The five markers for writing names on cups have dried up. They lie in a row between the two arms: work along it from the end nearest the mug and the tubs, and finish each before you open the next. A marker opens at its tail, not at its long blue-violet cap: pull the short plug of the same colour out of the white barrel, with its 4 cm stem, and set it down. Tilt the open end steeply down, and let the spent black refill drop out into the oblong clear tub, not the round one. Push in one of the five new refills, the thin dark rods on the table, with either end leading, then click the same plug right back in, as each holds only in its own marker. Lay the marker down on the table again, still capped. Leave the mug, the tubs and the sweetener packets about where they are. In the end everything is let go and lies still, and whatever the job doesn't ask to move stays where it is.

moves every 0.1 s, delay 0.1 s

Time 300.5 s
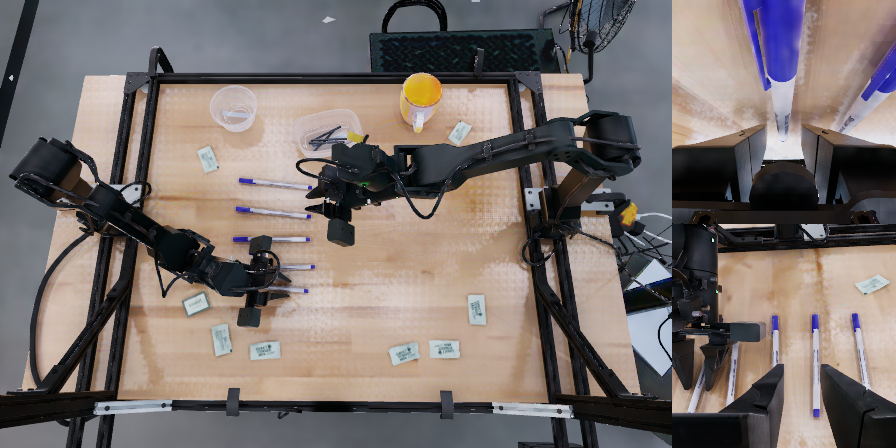C572 R485704327420560503504500600020 L474741294575565493509500600023

L501484500
L501491499
L501496499
hold
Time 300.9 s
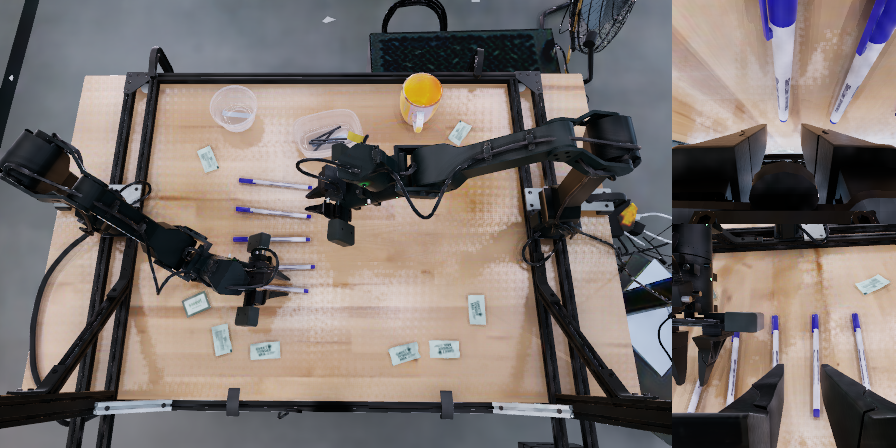C572 R485704327420560503504500600020 L474737293575565493509500600024

L501498499
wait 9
L498496499
L491486499
L483473498
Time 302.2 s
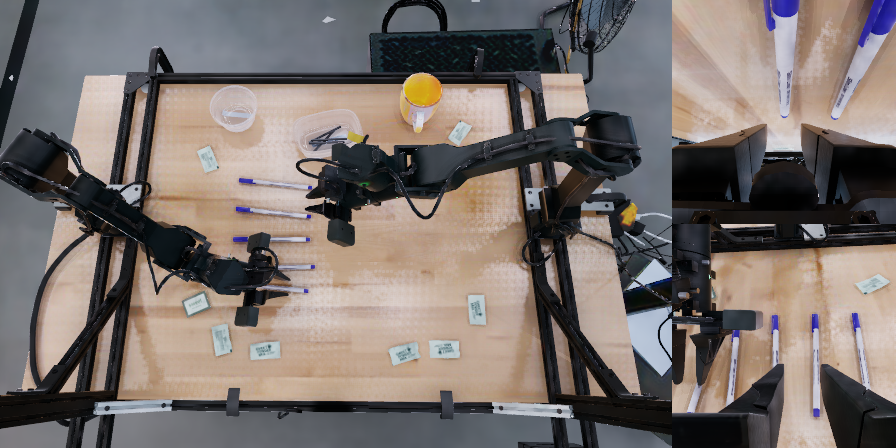C572 R485704327420560503504500600020 L473734293576565493509500600024

L476467500
L473467502
L476471503
L483482503
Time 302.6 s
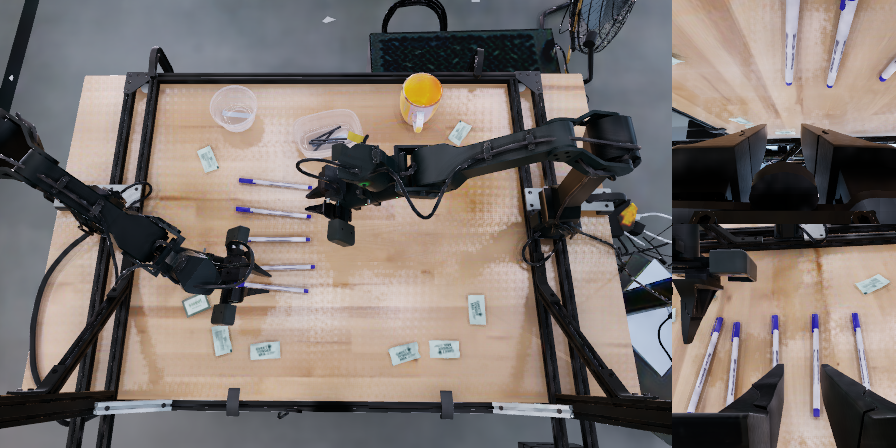C572 R485704327420560503504500600020 L465722293576565493509500600024

L493493502
L498498501
hold
hold
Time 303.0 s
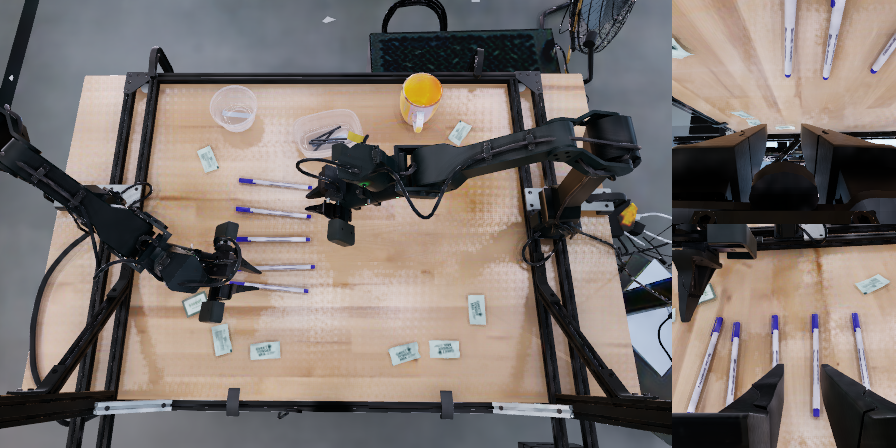C572 R485704327420560503504500600020 L462718293576565493509500600024

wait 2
R505497505
R519492517500502499500
R538487532500504498500
R555485541500505497500
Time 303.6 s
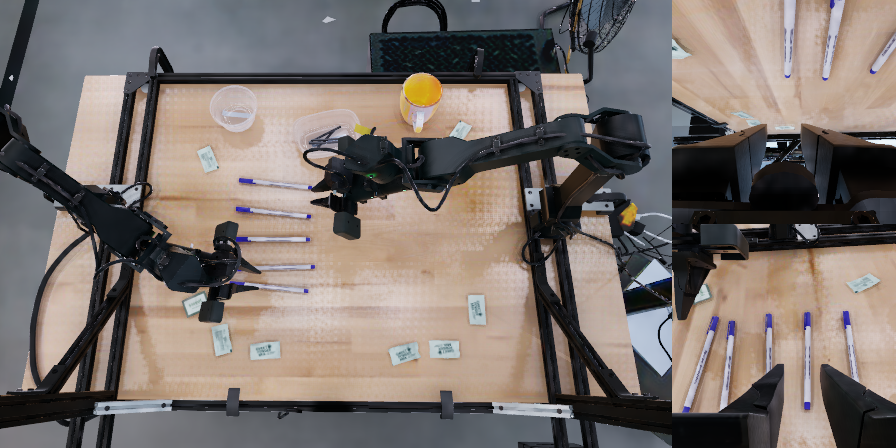C572 R492700334421561505506500600020 L462719293576565493509500600024

R565488541500505496500
R568493534500505496500
R564497525500505497500
R552501517500504498500
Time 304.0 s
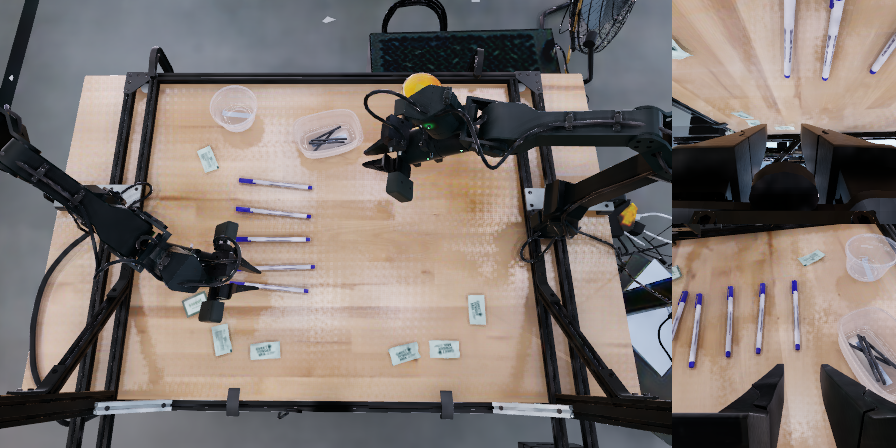C572 R518696348424564511514500599020 L462719293576565493509500600024

R533503508
R513503502
R503501500
hold
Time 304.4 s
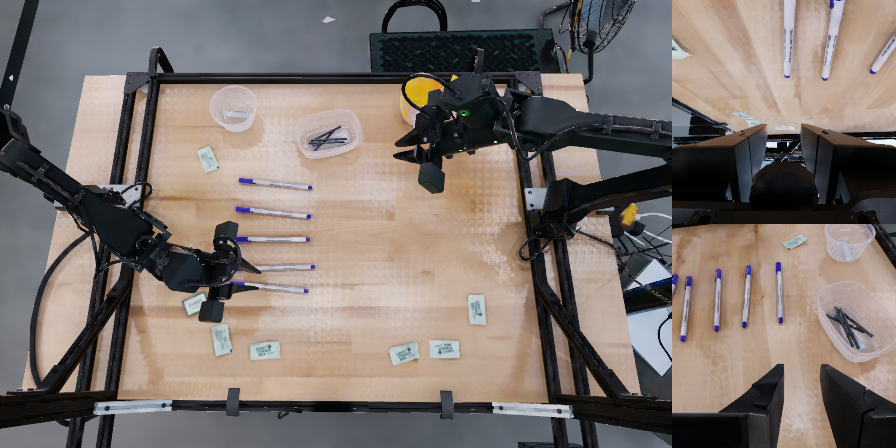C572 R526696350424564512515500599020 L462719293576565493509500600024

hold
hold
hold
hold
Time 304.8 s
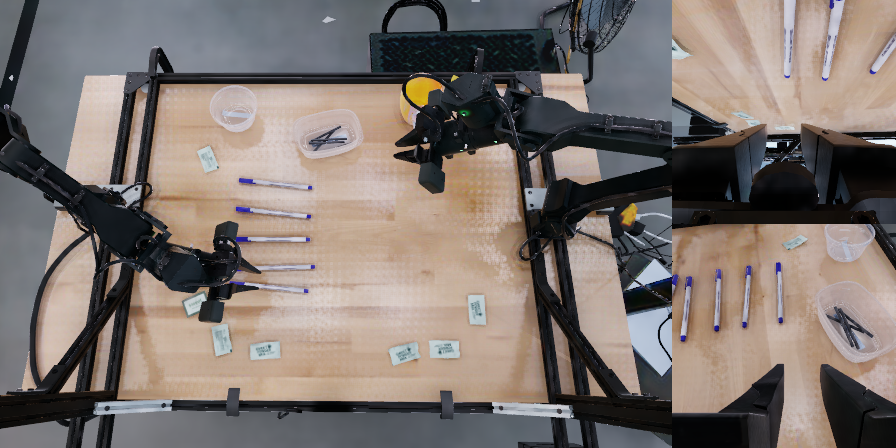C572 R526696350424564512515500599020 L462719293576565493509500600024

hold
hold
hold
hold
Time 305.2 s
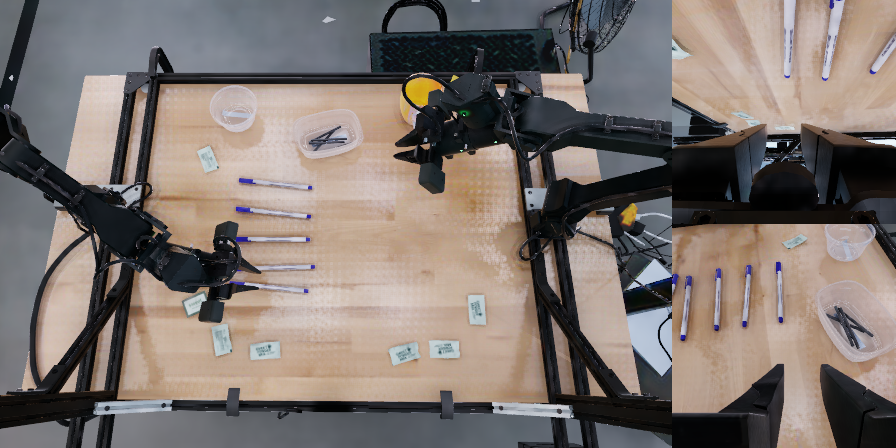C572 R526696350424564512515500599020 L462719293576565493509500600024

hold
hold
hold
hold
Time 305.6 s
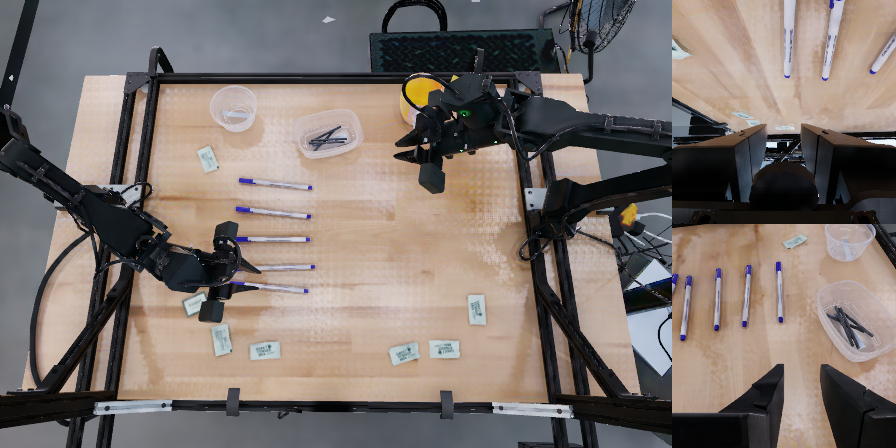C572 R526696350424564512515500599020 L462719293576565493509500600024

done
